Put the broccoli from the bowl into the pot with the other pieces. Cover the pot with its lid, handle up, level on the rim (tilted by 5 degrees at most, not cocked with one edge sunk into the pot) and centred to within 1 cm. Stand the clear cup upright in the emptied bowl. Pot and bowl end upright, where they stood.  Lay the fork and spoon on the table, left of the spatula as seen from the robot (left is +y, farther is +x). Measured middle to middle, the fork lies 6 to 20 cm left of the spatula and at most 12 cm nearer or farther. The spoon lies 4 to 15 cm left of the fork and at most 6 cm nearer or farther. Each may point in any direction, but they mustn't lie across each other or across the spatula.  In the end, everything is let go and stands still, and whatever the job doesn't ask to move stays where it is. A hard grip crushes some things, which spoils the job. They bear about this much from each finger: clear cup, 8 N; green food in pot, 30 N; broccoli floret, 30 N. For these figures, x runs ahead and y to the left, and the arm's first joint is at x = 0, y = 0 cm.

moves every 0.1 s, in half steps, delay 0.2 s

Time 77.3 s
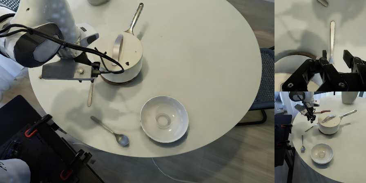C562 R453643336502600498400502507037e403497267

R491530522504494504500
R492524521503494503500
R497522520503494503500
R498522518
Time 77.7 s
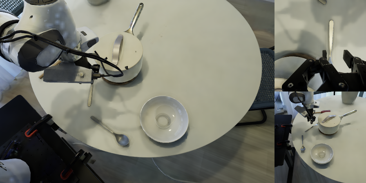C562 R451647336501600499400501506037e406498269

R498522518
R500518517
R500514517
R501510516
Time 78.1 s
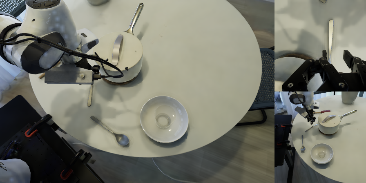C562 R451649337501600500400501505037e407499270

R502508517
R502508517
R502508517
R502506514
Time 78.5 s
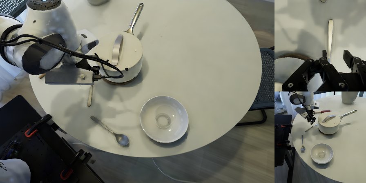C562 R450649337500600500400500504037e408499271

R501504513
R503502511
R501500507
hold
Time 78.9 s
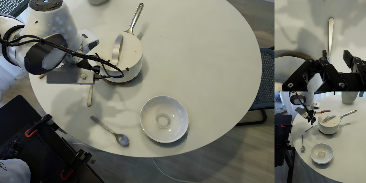C562 R451650338500600500400500504037e409500271

hold
hold
hold
hold
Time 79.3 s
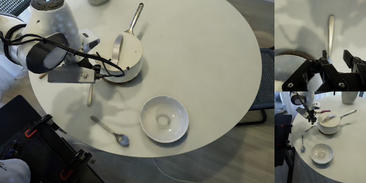C562 R451650339500600501400500504037e410500272

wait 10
R500508497
R500518497
R500538497
R500554500
R498554504500504500500
R497556508501506501500
R497552511501506501500
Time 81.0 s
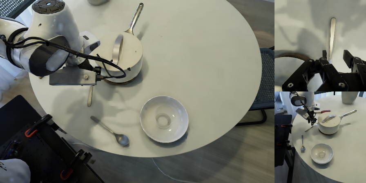C562 R451653338500600499400500502037e412501273

R500548514503506500500
R501538516503506500500
R502534517503506500500
R502532517503506500500
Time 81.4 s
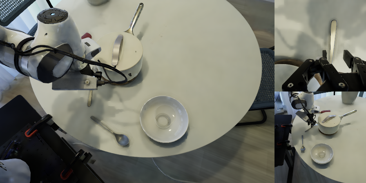C562 R451659337500600499400500502037e416503276

R504532518503506500500
R502530517503506500500
R502530517503506500500
R501528518503506500500
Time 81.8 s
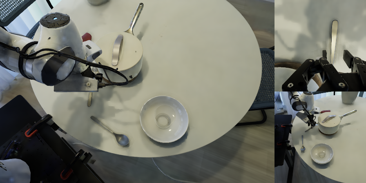C562 R451662337500600499400500502037e419504278

R500524517503506500500
R500520517503506500500
R501516516
R501514516
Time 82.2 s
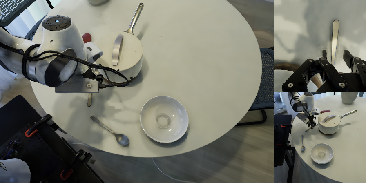C562 R451664337500600499400500502037e420505280

R502512514
R502512514
R501512513
R500510508
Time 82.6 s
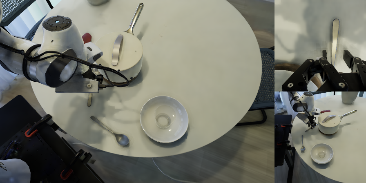C562 R451664337500600499400500503037e421506280

R500506506
hold
hold
hold
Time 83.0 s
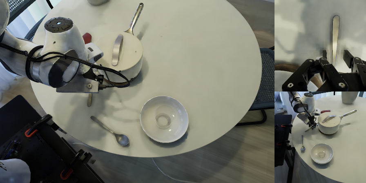C562 R451666339500600500400500505037e422507282

R500496497
R500496497
R500496497
R500496497
R500496497
R500496497
R500496497
R500496497
R500496497
R500496497
hold
R499498496
R499500496
R499500496
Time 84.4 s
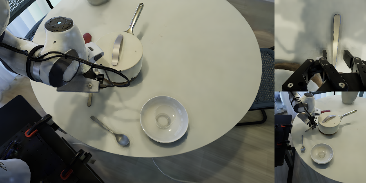C562 R451666339500600500400500505037e422507282

R497500497
hold
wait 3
R500500500500500500464
R500500500500500500464
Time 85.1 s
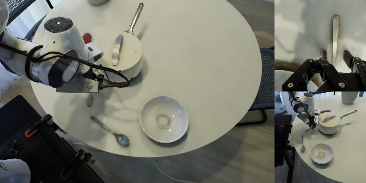C562 R451666339500600500400500505037e422507282

R500500500500500500467
R500500500500500500476
R500500500500500500485
R500500500500500500491
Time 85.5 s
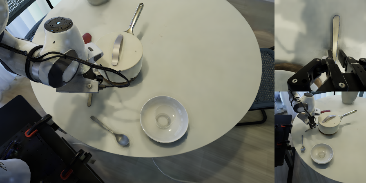C562 R451666339500600500400500505012e422507282

R500500500500500500492
R500500500500500500492
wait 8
R497488497
R493474493
R482442492
R469412494
R454396521
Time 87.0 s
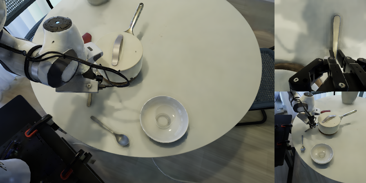C562 R451664339500600500400500505009e420506280

R441392548
R440418568
R443448579
R448474588500504503492
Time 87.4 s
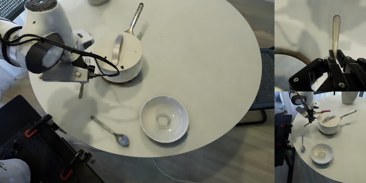C562 R444651343500600500400500505009e410501274

R466492568498506504492
R470506576498508504492
R471516586498508504492
R465522600500508506492
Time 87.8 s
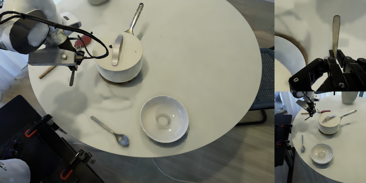C562 R437645352502600501400502504009e405499273

R471522583498506507492
R470524587498506507492
R471526591497506506492
R465526602498506504492
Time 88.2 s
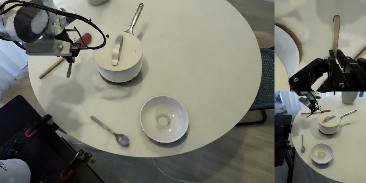C562 R433645362502600501400502506009e408501278

R472524584497506506492
R472528587497506506492
R475530590498508504492
R472532601497508503492
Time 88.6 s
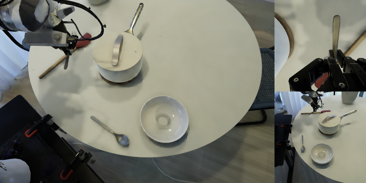C562 R428646373501600501400501507009e411505285

R477530583497506503492
R474534586497506503492
R475536590497506503492
R474538597497506503492
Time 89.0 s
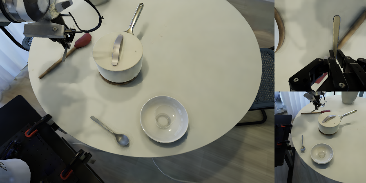C562 R424648384501600501400501508009e414509292

R469546604497506503492
R469552604497506503492
R475552590497506503492
R480556577497506503492
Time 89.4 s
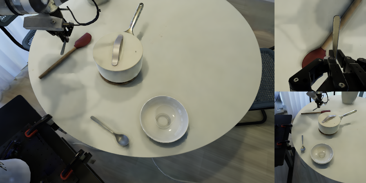C562 R419650395501600502400501509009e415514299

R486556566497506503492
R489554558497506503492
R492546546
R495544538
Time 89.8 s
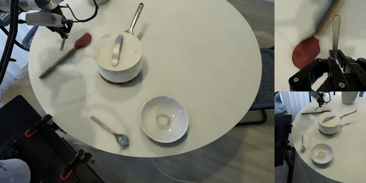C562 R416655404500600501401500510009e415521307

R498542530
R498542524
R498540521
R497538520
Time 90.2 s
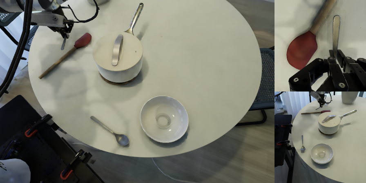C562 R415659408500600501401500511009e416525310

R498538518
R498538518
R498534516
R498530516
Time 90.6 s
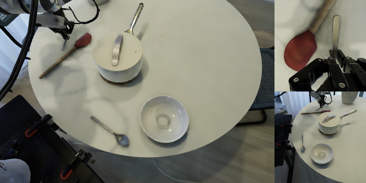C562 R415661408500600501401500511009e416527312

R498526516
R500522514
R500522514
R500522514
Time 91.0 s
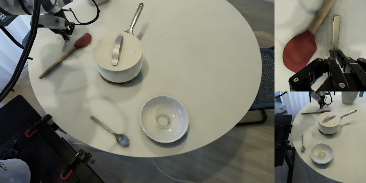C562 R415663409500600500401500511009e416528313

R498520513
R498516510
R498508507
R501502504
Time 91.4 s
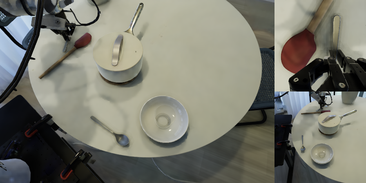C562 R415665410500600500401500512009e417530314

hold
hold
hold
hold
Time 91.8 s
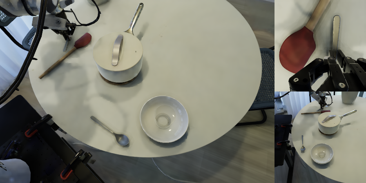C562 R415665411499600500401499513009e417531315

R500500497500500500514
R500500497500500500513
R500500497500500500513
hold
hold
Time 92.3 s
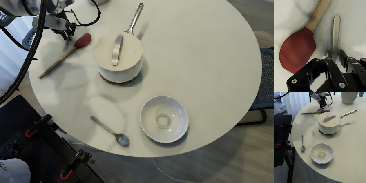C562 R415666411499600500401499513020e417531315

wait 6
R499482499
R500466497
R506434480500498500500
R514406462
R523404434497494500500
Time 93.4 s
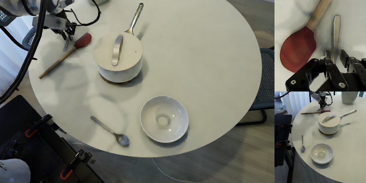C562 R415665411500600501401500513023e417530314

R531412410496490501500
R535426395496486504500
R525450407496488504500
R524462406496486504500
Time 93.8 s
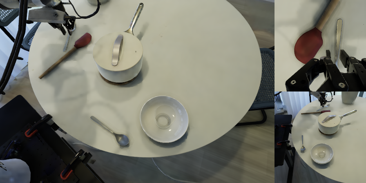C562 R419653407502600502401502511023e416522307

R522468404497482506500
R527470400498478504500
R522474418500482506500
R525474416501478504500
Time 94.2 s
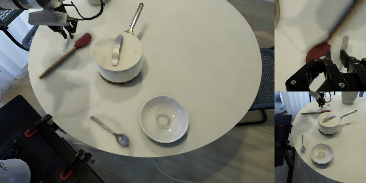C562 R424648395502600500400502505023e416515299

R525476413501474504500
R529478406501470504500
R523480420501476504500
R525480419501476501500
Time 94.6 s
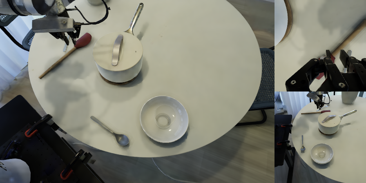C562 R430646384501600500400501496023e416510292

R528480416501474501500
R531480407503470503500
R525480424503476503500
R527480421503476503500
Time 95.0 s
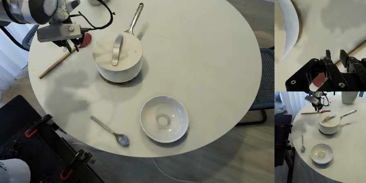C562 R435645373501600499401500484023e414505285

R529480417503474500500
R533480410503470500500
R526482426503476500500
R529480423503474500500
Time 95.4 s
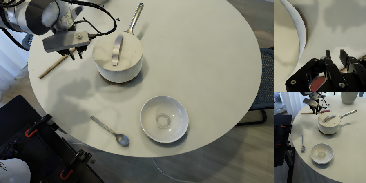C562 R440644363500600499404500473023e411502279

R529480420503472500500
R535480412503470500500
R532484426503476500500
R534482423503476500500
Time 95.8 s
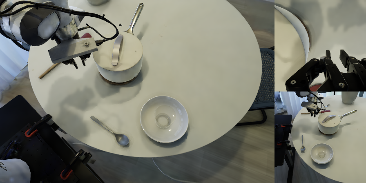C562 R445642352499600499408499462023e407500273

R535482420503474500500
R540482412503470500500
R533484427503476500500
R533484424503476500500
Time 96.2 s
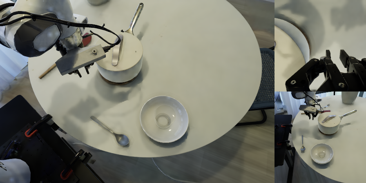C562 R450641341499600499413499451023e403498268

R533484422503474500500
R538482412503470500500
R530484427503476500500
R530484424503476500500
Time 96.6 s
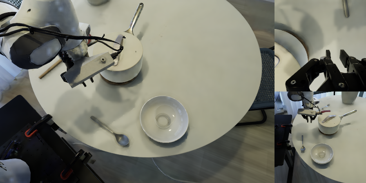C562 R455640331500600499419499442023e400497264

R532486423503474500500
R536488413503472500500
R530488427501478501500
R530492424501480501500
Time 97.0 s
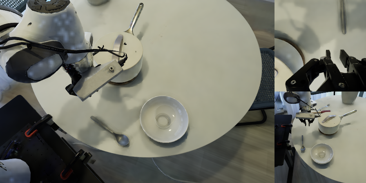C562 R461639320500600499426499433023e397496260

R533498422501480501500
R536502410501478501500
R529500429500482500500
R530510433501484499500
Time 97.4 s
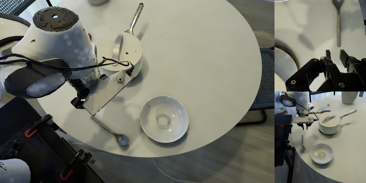C562 R466639310499600500432499427023e396496257

R527516441501484499500
R527522444501486499500
R524520452501488499500
R519528465500490500500
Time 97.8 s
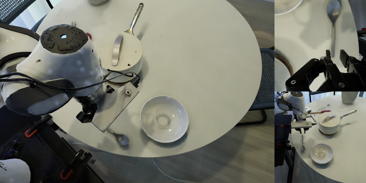C562 R470640300499600500437499423023e397496255

R515532475500492500500
R512534480500494500500
R512532483
R512528483
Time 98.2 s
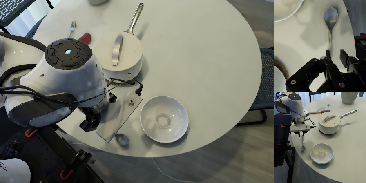C562 R472643296500600500438500421023e399496256

R512522486
R512522486
R510522488
R509522489
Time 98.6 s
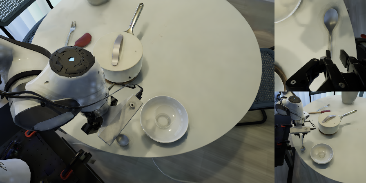C562 R472646295500600500438500421023e403496257

R509518489
R509514489
R509508489
R510506490
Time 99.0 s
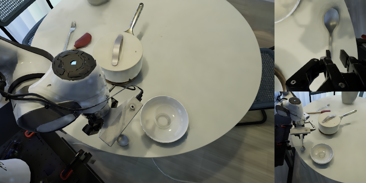C562 R472649295499600500438500421023e405497258

R510504490
R510504490
R509504492
R506504494
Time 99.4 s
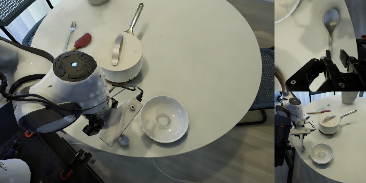C562 R472649295500600500439500421023e406497258

hold
hold
R501500504
R501498504
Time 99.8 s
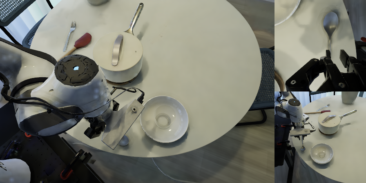C562 R473650293500600500440500420023e406497258

R501498504
R500498503
hold
hold
hold
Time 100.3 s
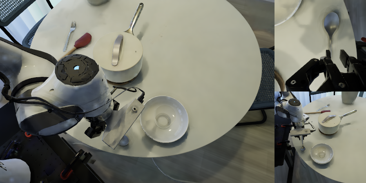C562 R473649293500600500440500420023e406497259

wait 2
R499510501500500500514
R500520500500500500514
R500538500500500500511
R501552501
R501548501
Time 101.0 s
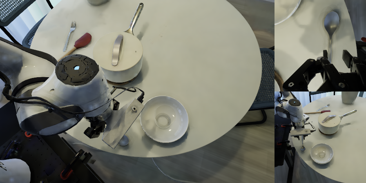C562 R473650294500600500440500420035e408497259

R503548500
R504542502
R506538500
R506530500
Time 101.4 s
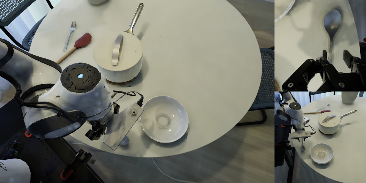C562 R473657294499600500441500420036e414499262

R506524500
R506522500
R506520500
R504518499
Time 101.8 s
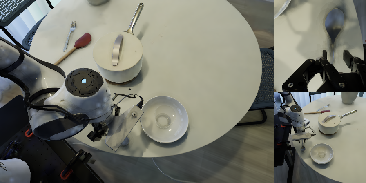C562 R473661294499600500441499419036e419501265

R504518499
R504518499
R504514499
R506508497
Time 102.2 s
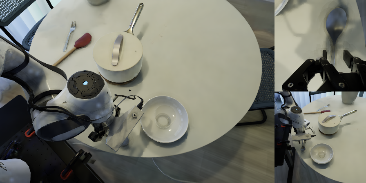C562 R473664294499600500441499419036e422502266

R506504497
R506502497
R506500497
R503500497
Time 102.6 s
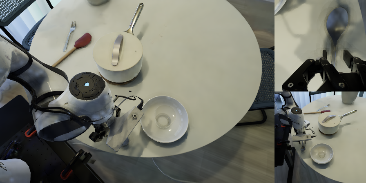C562 R473665294499600500441499419036e424503267

hold
hold
hold
hold
hold
